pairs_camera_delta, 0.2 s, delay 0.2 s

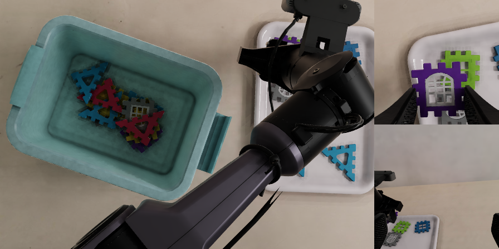R 348 116 523, -8 -98 16, 98 -5 18, 100. L 145 -91 679, -2 -28 96, 97 21 8, 44. Camera 729, 7 -5 -100

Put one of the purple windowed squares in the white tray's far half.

R: position x=+0 y=+0 z=+0 | L: position x=+18 y=-3 z=+24 rotation rx=+1.7 ry=+0.9 rz=+2.5 grip=-6
